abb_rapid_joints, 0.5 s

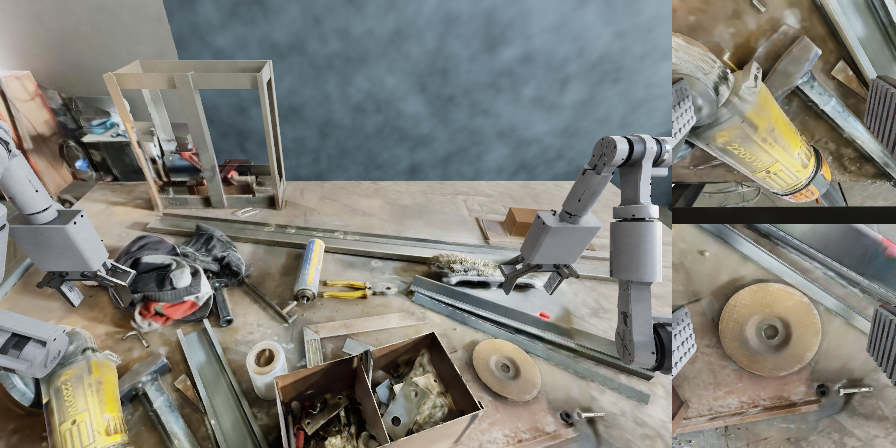R joints -60 80 119 -106 20 140 -2, 501 -406 185, 0 1 -100, 2 -100 -1, 81. L joints 38 81 -92 -110 -53 150 -55, 424 430 241, -1 1 -100, 1 -100 -1, 81. Torso joints 283. Base. Camera 57 0 725, 78 0 -63, 0 -100 0
T_ROB_R: MoveAbsJ [-60.3,80.3,118.6,-105.8,19.5,139.9,-2.0], vmax, fine, tool0;
T_ROB_R: g_MoveTo 80.6;
T_ROB_L: MoveAbsJ [37.9,80.5,-91.6,-109.9,-52.9,150.5,-54.9], vmax, fine, tool0;
T_ROB_L: g_MoveTo 80.6;
Set_torso [283.0];
Set_base [0.0,0.0,0.0];

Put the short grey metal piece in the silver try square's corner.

Set_base [8.4,0.5,0.0];
